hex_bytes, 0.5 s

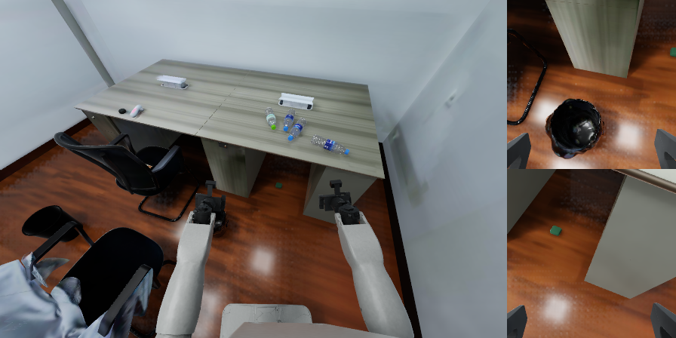R 367 730 431, 9 61 78, 99 -16 1, 89. L -208 738 434, -5 64 77, 99 13 -4, 89. Base. Camera 766, -1 77 64, 100 1 0

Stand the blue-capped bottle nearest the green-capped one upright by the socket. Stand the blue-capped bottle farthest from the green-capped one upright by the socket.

7D58977589027D67943918638F67F17897EE7B0781800800800
